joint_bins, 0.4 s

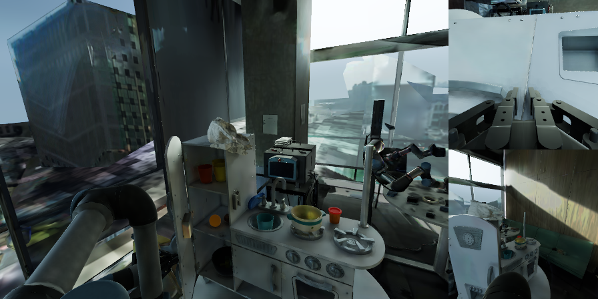R joints -134 -6 108 -262 -143 -74, 407 331 -88, 97 -14 -20, 20 -3 98, 15. Camera -84 -367 585, 77 60 -24, 60 -80 -7

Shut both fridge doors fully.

117 129 131 120 138 123 45
